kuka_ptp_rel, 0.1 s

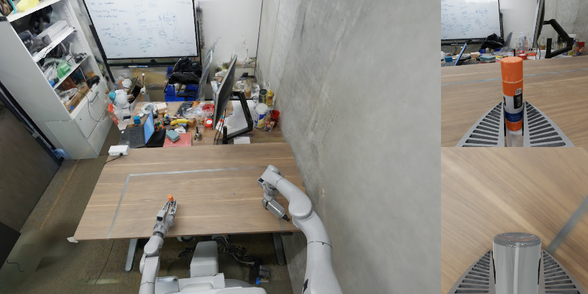R joints 34 -21 -113 -43 63 -63 31, 622 -285 34, 8 -9 -99, 62 -78 12, 71. L joints 61 22 -6 -90 -18 6 -15, 642 331 71, 95 -16 -27, -17 -99 -1, 28. Camera -41 43 1286, 68 -2 -73, -5 -100 -2

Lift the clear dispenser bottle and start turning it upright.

R: PTP_REL {A1 1.32, A2 -0.79, A3 -0.04, A4 -1.92, A5 0.56, A6 -1.00, A7 -0.34}
R: GRIP(67.6)
L: PTP_REL {A1 -0.12, A2 0.09, A3 -0.02, A4 0.55, A5 -0.01, A6 -0.56, A7 -0.60}
L: GRIP(60.0)
